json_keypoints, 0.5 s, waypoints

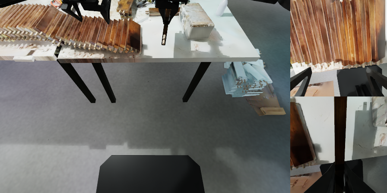R 686 -49 118, 13 -2 -99, -16 -99 0, 14. L 684 208 124, 24 -3 -97, -15 -99 -1, 99. Base. Camera 219 27 382, 50 0 -87, 0 -100 0
{"right": {"points": [670.0, -46.8, 236.8, 688.4, -32.6, 117.8, 682.9, -66.2, 117.8]}, "left": {"points": [655.4, 211.3, 240.4, 674.9, 149.2, 123.4, 692.2, 266.9, 124.3]}, "base": [0.0, 0.0, 0.000]}

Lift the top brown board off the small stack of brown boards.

{"right": {"points": [668.2, -46.6, 243.8, 683.0, -39.0, 124.6, 679.7, -58.7, 124.6]}, "left": {"points": [655.4, 211.3, 240.4, 675.0, 149.4, 123.3, 692.2, 267.2, 124.4]}, "base": [-0.1, 0.0, 0.000]}
